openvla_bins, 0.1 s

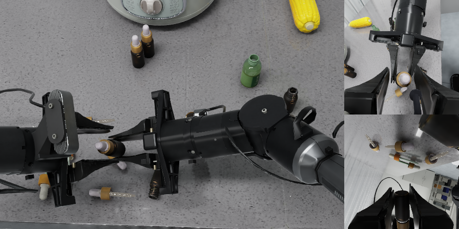R -73 51 670, -88 16 44, 9 98 -18, 22. L -89 43 625, 77 -1 63, 17 97 -20, 37. Camera 690, -2 -51 -86

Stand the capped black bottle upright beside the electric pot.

128 128 128 128 128 128 29 128 128 130 128 128 128 93
